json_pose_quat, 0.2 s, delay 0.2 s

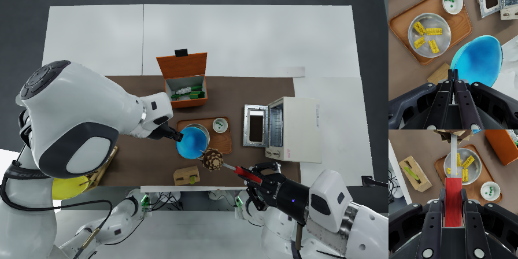R 333 -176 473, 20 47 -86, 93 -38 1, 22. L 451 43 417, -19 -40 -90, -37 -82 44, 3. Camera 435 -17 874, 9 0 -100, 0 -100 0
{"right": {"position": [0.333, -0.176, 0.473], "rotation": [0.146, -0.800, -0.538, -0.223], "gripper": 0.022}, "left": {"position": [0.451, 0.043, 0.417], "rotation": [0.220, 0.952, -0.205, -0.052], "gripper": 0.003}}

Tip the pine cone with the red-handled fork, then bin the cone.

{"right": {"position": [0.341, -0.159, 0.470], "rotation": [0.144, -0.801, -0.536, -0.222], "gripper": 0.000}, "left": {"position": [0.452, 0.045, 0.416], "rotation": [0.258, 0.943, -0.204, -0.051], "gripper": 0.000}}
